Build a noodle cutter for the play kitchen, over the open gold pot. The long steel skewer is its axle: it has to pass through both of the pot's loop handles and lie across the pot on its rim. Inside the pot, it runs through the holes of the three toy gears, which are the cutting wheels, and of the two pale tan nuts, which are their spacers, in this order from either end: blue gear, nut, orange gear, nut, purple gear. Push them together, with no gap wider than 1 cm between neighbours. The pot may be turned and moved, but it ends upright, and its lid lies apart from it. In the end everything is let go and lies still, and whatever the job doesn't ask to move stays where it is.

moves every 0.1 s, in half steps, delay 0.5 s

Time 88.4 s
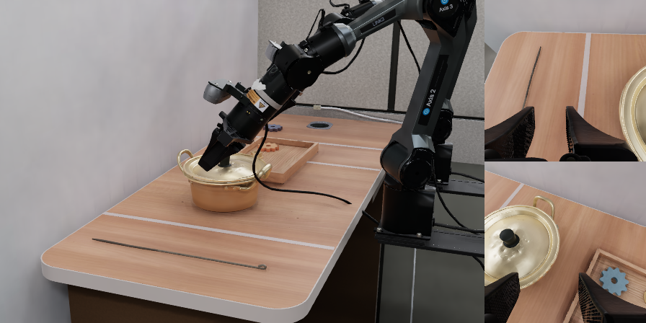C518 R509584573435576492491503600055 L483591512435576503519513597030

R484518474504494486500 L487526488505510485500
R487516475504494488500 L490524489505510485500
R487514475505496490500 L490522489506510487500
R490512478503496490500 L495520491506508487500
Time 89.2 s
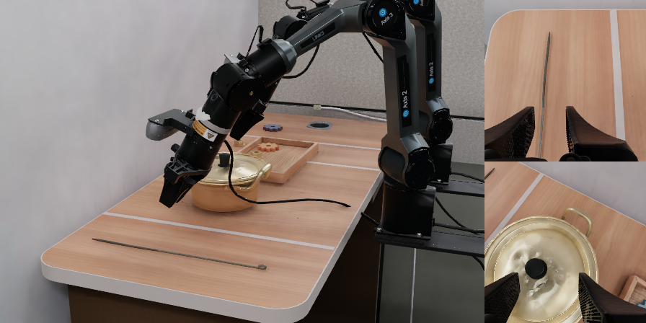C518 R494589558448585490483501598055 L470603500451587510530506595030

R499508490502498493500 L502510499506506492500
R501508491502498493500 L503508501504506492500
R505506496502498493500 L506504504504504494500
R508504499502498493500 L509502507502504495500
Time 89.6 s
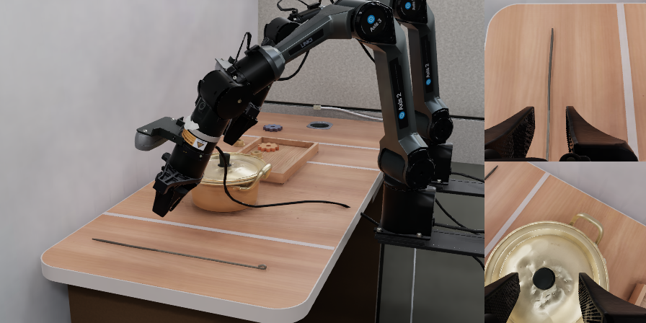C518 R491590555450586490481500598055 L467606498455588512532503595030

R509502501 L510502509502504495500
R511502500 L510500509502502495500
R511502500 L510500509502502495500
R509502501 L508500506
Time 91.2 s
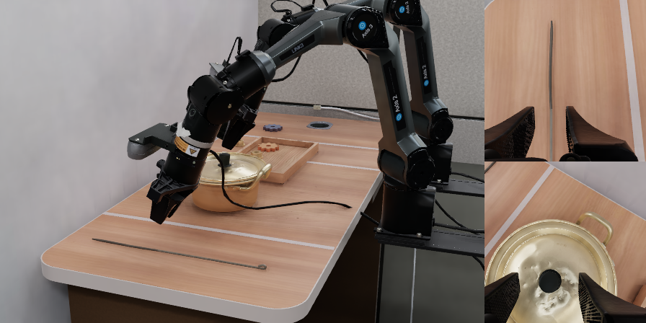C518 R490592553454588491479499598055 L467609496461591514535500594030

R496520499 L501522504496500489500
R496518499 L501520504498500494500
R496520499 L501520504
R496524501 L499522504
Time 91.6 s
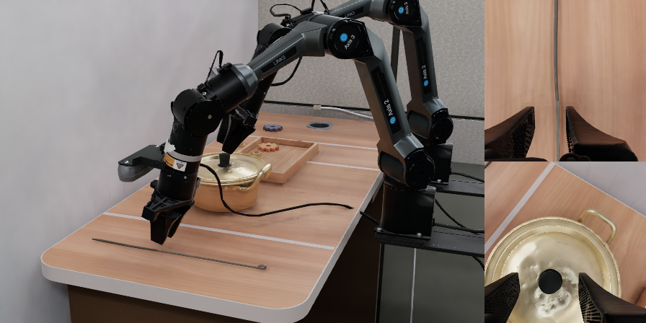C518 R491594552454588491479499598055 L467616493473596510535500594030

R496520501 L500520506
R496518501 L499520504
R496516501 L499522504
R496514501 L498518505
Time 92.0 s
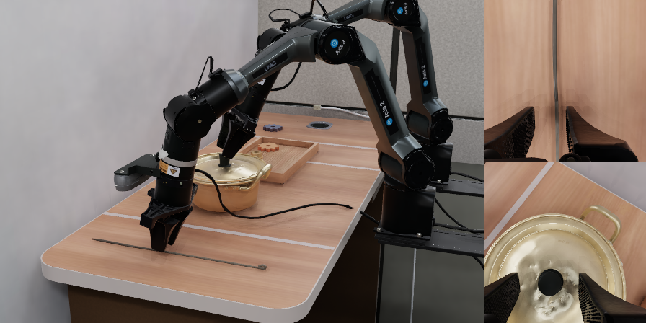C518 R491596552454588490479500598055 L468619493479597507534500594030

R496512501 L498516505
R496510501 L498512505
R496508501 L498510505
R498508501 L498510505
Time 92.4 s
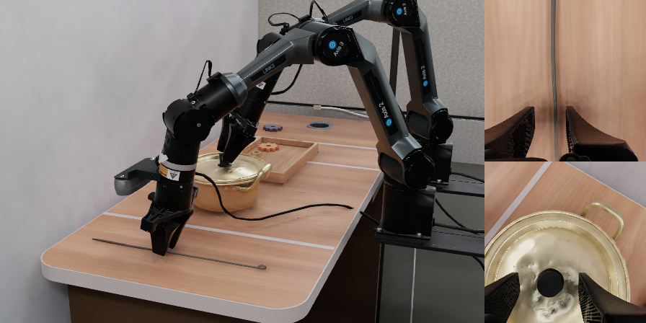C518 R491598552454589490479500598055 L468621493480598508534500594030

R498506501 L498510507
L499508504
L501508504
L503508503
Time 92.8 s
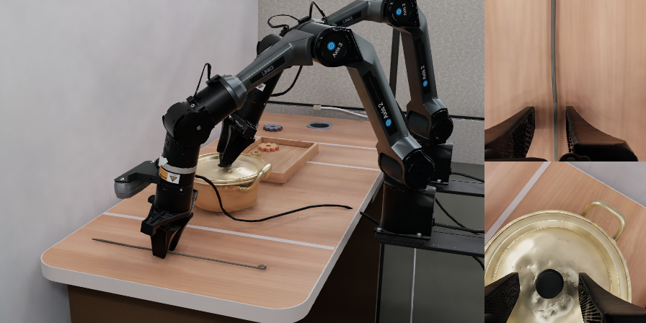C518 R490599552454588490479500598055 L468622493480598508534500594030

L503508503
L503508503
L503508503
L503506503
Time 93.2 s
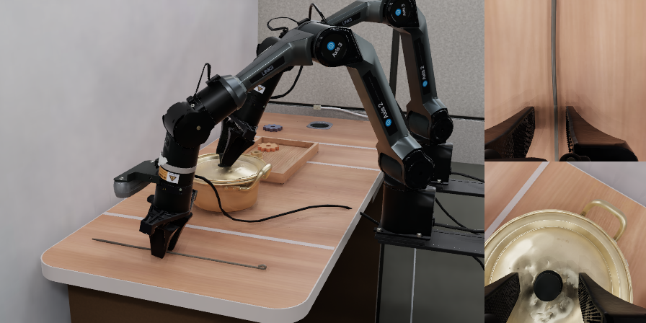C518 R490600552454588491479499598055 L467622493479597507534501594030

L503506503
L503508503
L503506503
L503506503
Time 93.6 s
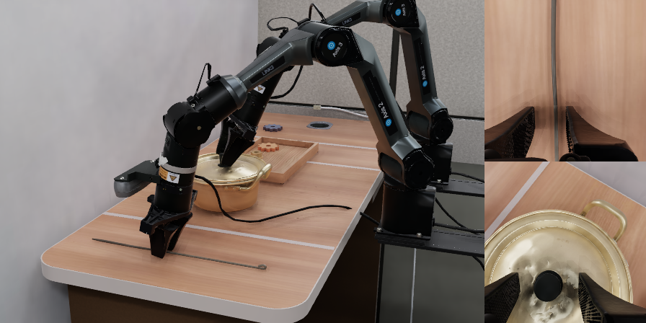C518 R490600552454588491479499598055 L467622493479597507534501594030

L503506503
L503506503
R500500500500500500460 L503506503501500497470
R500500500500500500460 L503506503501502497470
R500500500500500500460 L504506499501500497485
R500500500500500500478 L504506494
R500500500500500500478 L502506495
R500500500500500500478 L503506497
L503506497
L504506499
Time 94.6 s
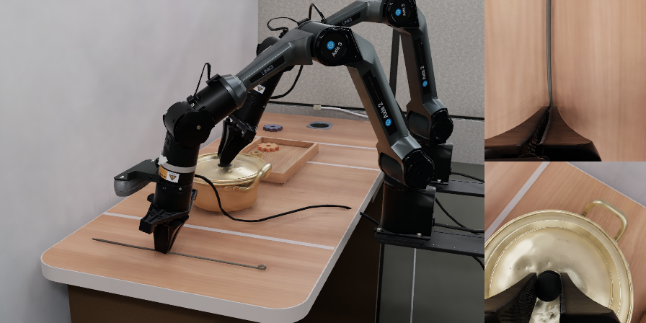C518 R490600552454588491479499598022 L467622494478597507535501594003

L502504499
L502504499
L502504499
L502504499
L502504499
L502504499
L502504499
L502504499
L502504499
L502504499
L502504499
R504474501 L503480501499500498498
R509450501 L503456501498502501498
R534440505 L498446507489506506498
R558432507499504503490 L493434509483510512498
R577448509 L485434512477512519498
R589472511498506501490 L479440514474514524498
R594488514499506498490 L475446513475514526498
R563490510 L477452508482510521498
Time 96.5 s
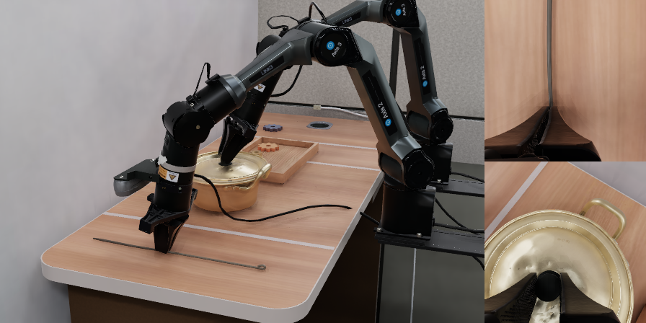C518 R491598552455589492479499598022 L468622495479598508536500593003

R560488509499504503490 L475452509483510523498
R567488508498506505490 L476450510481510526498
R581488512498506505490 L474446516480512528498
R560488507498504505490 L477448512483510525498
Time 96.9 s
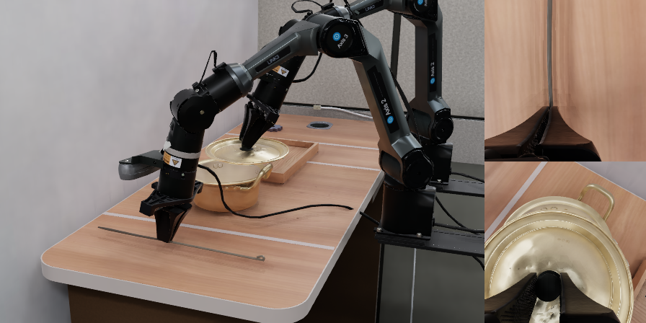C518 R503592554454589492481499598022 L468618497476597500543511590003

R560490507498504505490 L476446515486512526498
R566494507497506503490 L476446517485514529498
R580498510497506503490 L476444521483518531498
R556496508 L478446516486512526498
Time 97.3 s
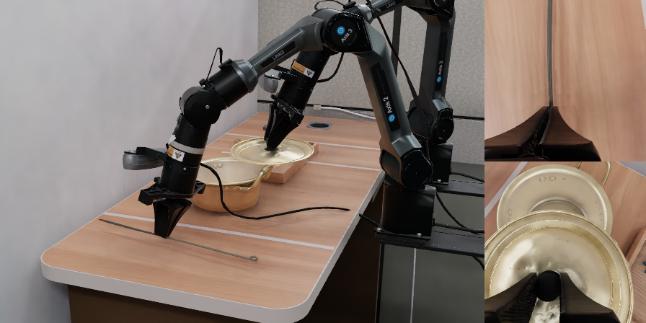C518 R515593556455589494484499599022 L466616498469595493547522585003

R550514510 L477444519488514525498
R552530509 L476444523487516530498
R554540509501504502490 L477442525485518531498
R544550504 L475440532487522534498
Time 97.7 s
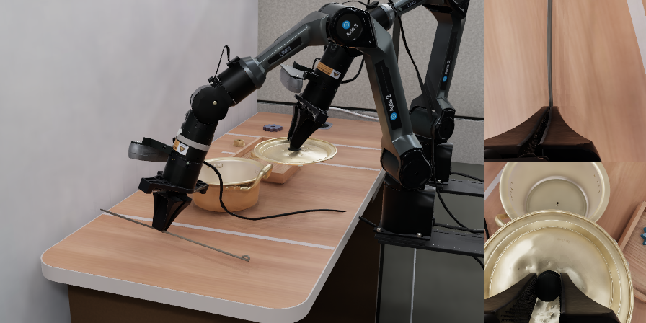C518 R527593557455589495486499599022 L465615501460591489551532580003

R530560502 L477438536487524536498
R520554502 L478440533490522533498
R508560499 L476438540491526535498
R499570496 L477436548492530537498
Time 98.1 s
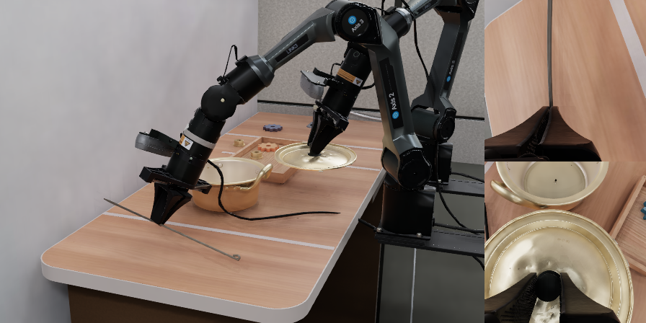C518 R537598559455589496488498599022 L464612504451586487555542573003

R496556495 L480440541496524531498
R492536494 L481436549497526533498
R488522496 L481432560497532535498
R491512499 L481426572499538539498
